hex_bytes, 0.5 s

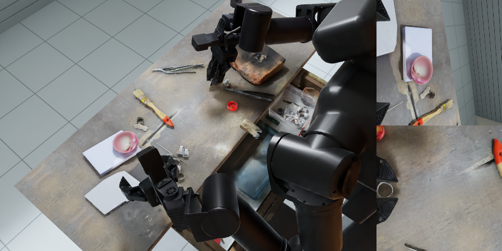R 85 974 837, -23 97 -10, -41 0 91, 22. L -134 881 442, -45 58 67, 82 -1 57, 103. Camera 1026, 0 83 55, 100 0 0

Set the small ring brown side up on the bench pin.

7934E77E38A780754DE29800800800800800800000
